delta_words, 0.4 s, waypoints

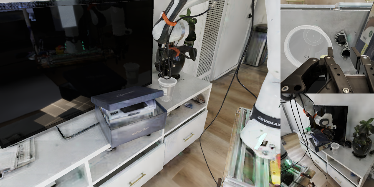R 141 474 1012, 1 100 -1, -76 0 -65, 35. Camera 686, 0 51 86, 100 0 0

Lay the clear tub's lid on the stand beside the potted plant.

R left 3 down 22 away 26 tipleft 1 open 1
